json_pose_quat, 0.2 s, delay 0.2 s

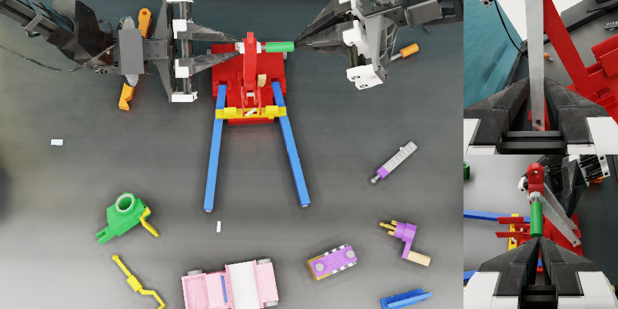R 182 -84 155, -7 86 -50, 100 7 -1, 0. L 209 6 87, 1 -100 9, -87 -5 -48, 12. Camera -149 -10 780, 27 2 -96, 3 -100 -1
{"right": {"position": [0.182, -0.084, 0.155], "rotation": [0.367, -0.592, -0.633, -0.337], "gripper": 0.000}, "left": {"position": [0.209, 0.006, 0.087], "rotation": [0.372, 0.345, -0.580, 0.637], "gripper": 0.012}}

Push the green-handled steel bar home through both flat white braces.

{"right": {"position": [0.178, -0.076, 0.159], "rotation": [0.369, -0.588, -0.636, -0.337]}, "left": {"gripper": 0.000}}
